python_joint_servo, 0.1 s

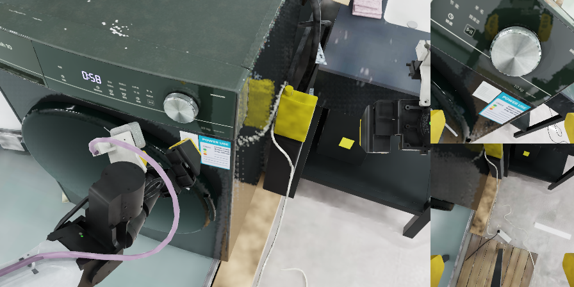R joints -13 76 97 -83 -6 -12, 272 -275 924, 48 0 -88, 1 -100 0, 94. L joints -34 63 21 25 -19 -40, 317 84 783, 93 -23 -27, -4 -83 55, 94. Camera -87 -27 1417, 56 3 -83, 6 -100 0
right.servo_j([-0.227, 1.333, 1.699, -1.452, -0.108, -0.209])
right.gripper.move(0.094)
left.servo_j([-0.585, 1.104, 0.370, 0.445, -0.331, -0.703])
left.gripper.move(0.094)

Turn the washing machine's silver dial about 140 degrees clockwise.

left.servo_j([-0.584, 1.204, 0.355, 0.675, -0.356, -0.724])
